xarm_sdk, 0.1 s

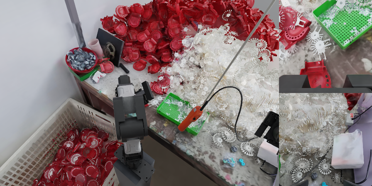R 340 -197 659, 72 2 -69, 3 -100 0, 74. L 235 362 487, 60 -20 -77, -55 -81 -21, 19. Camera -202 7 1302, 49 39 -78, 62 -78 0
right.set_servo_cartesian([339.9, -196.5, 658.6, 179.9, -46.5, 1.7])
right.set_gripper_position(850)
left.set_servo_cartesian([235.4, 362.1, 486.9, -164.8, -36.7, -43.3])
left.set_gripper_position(223)

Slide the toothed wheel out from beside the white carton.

right.set_servo_cartesian([339.9, -196.5, 658.6, 179.8, -46.4, 1.8])
left.set_servo_cartesian([236.6, 363.4, 493.9, -162.7, -36.4, -44.6])
left.set_gripper_position(222)
